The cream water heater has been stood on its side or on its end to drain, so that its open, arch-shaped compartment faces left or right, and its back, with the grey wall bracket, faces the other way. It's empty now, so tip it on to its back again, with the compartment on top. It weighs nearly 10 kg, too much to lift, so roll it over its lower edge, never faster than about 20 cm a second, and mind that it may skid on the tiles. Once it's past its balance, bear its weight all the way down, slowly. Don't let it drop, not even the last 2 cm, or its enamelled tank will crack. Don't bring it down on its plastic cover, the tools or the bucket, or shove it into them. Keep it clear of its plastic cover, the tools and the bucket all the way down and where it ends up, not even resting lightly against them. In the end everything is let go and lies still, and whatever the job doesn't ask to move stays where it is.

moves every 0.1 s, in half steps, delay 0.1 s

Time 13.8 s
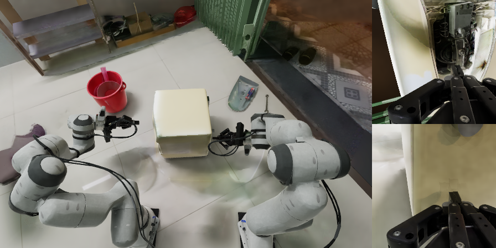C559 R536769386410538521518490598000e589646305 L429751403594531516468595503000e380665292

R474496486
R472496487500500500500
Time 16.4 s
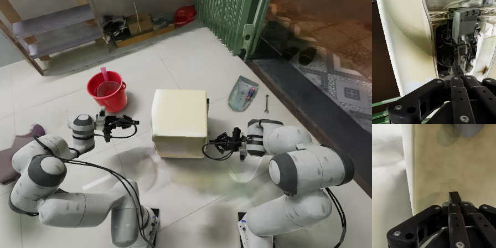C559 R531769381412538529527490596000e587643298 L429751403594531516468595503000e380665292

R472496490501500502500
R472496490
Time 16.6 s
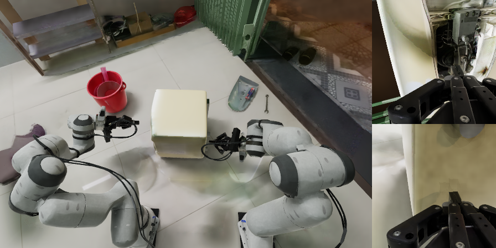C559 R531769381413538530528490595000e587643297 L429751403594531516468595503000e380665292

R477498491
R481498493
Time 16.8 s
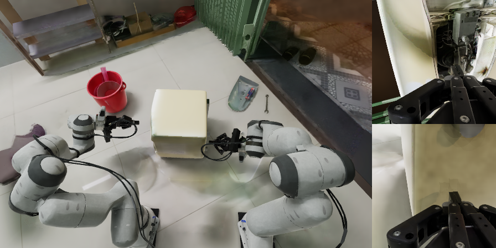C559 R531769381413538531529489595000e587643297 L429751403594531516468595503000e380665292

R493500497
R506504501
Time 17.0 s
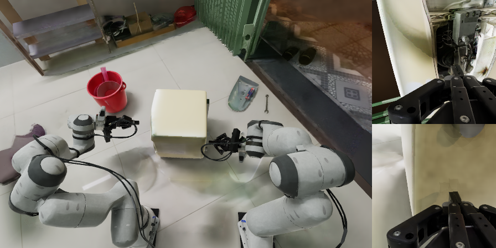C559 R531769381413538530528489595000e587643297 L429751403594531516468595503000e380665292

R529496500
R552488500
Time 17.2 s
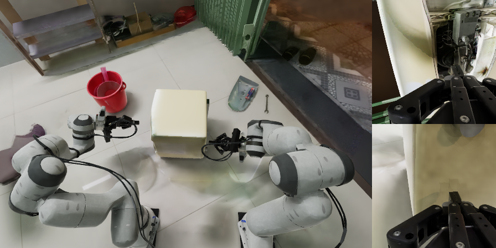C559 R533769381412538529527490596000e588643298 L429751403594531516468595503000e380665292

R565472501498502501500
R562468500
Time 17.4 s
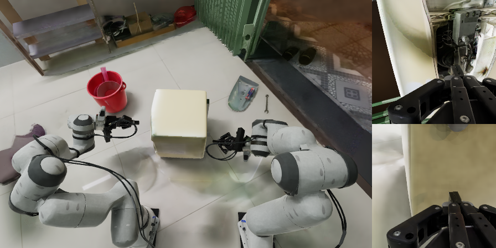C559 R540767381412537530528490595000e590643295 L429751403594531516468595503000e380665292

R557472504
R556472509
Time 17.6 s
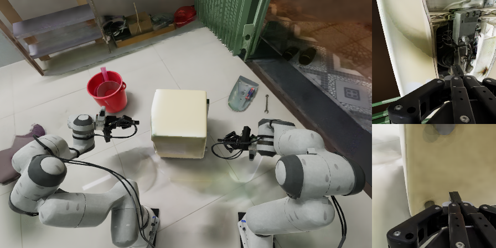C559 R546763382412537530529490595000e592642293 L429751403594531516468595503000e380665292

R555468515
R551466517
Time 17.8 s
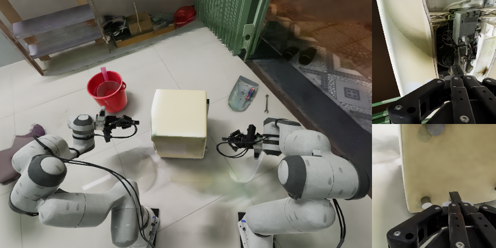C559 R552760384412537530529490595000e593642291 L429751403594531516468595503000e380665292

R559458521501502502500
R569452529
